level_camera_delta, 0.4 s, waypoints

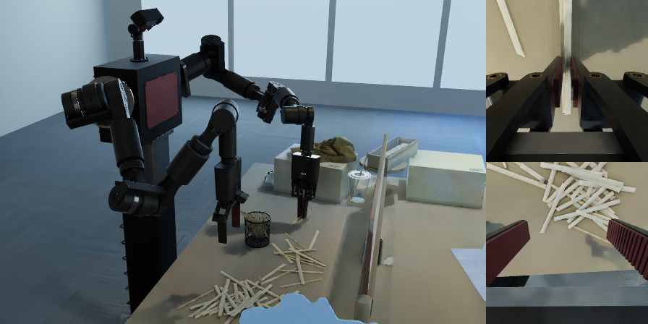R -37 704 1337, 1 100 2, -36 2 -93, 86. L 213 838 1756, -4 100 -9, -85 1 53, 9. Camera 885, 0 34 94, 100 0 0

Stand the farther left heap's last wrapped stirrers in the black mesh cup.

R500500500 L442452447475492513495
